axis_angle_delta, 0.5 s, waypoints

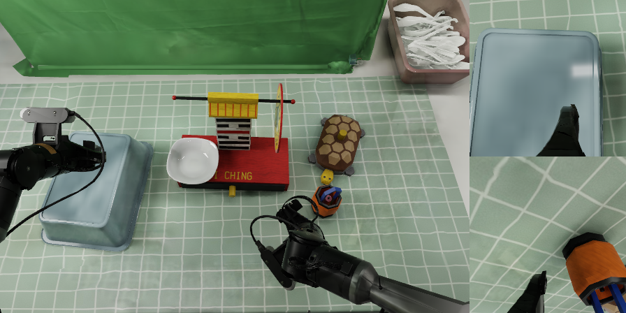R 201 -169 122, 42 -23 -88, 75 63 20, 92. L 329 291 229, 58 -4 -81, -3 -100 2, 46. Camera 6 -30 848, 45 2 -89, 2 -100 -2

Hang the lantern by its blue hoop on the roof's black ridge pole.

right position: -1.9 2.3 1.5; rotation: 0.80 0.26 -0.53 12.8; gripper: 9.3
left position: -0.8 -6.7 -0.5; rotation: -0.09 -0.21 -0.97 10.1; gripper: 4.5
